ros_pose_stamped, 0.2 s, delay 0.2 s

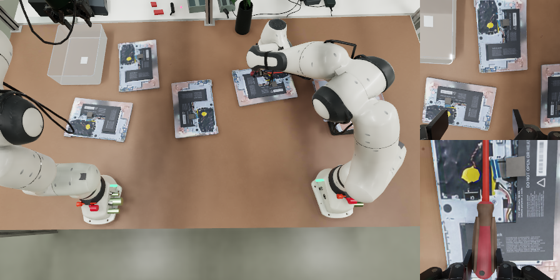R 575 -221 81, 1 7 -100, -99 -10 -2, 31. L 562 497 457, -3 -10 -99, 6 -99 10, 77. Camera -151 20 1221, 31 0 -95, -3 -100 -1
right_pose: {position: {x: 0.5754, y: -0.2213, z: 0.0815}, orientation: {x: -0.741, y: 0.670, z: 0.017, w: 0.030}}
right_gripper: {position: 0.0306}
left_pose: {position: {x: 0.5619, y: 0.4969, z: 0.4570}, orientation: {x: 0.998, y: 0.027, z: -0.014, w: 0.052}}
left_gripper: {position: 0.0766}

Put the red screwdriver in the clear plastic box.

right_pose: {position: {x: 0.5600, y: -0.1986, z: 0.1412}, orientation: {x: -0.816, y: 0.569, z: 0.063, w: 0.085}}
right_gripper: {position: 0.0003}
left_pose: {position: {x: 0.5596, y: 0.4270, z: 0.4389}, orientation: {x: 0.994, y: 0.032, z: -0.010, w: 0.107}}
left_gripper: {position: 0.0762}
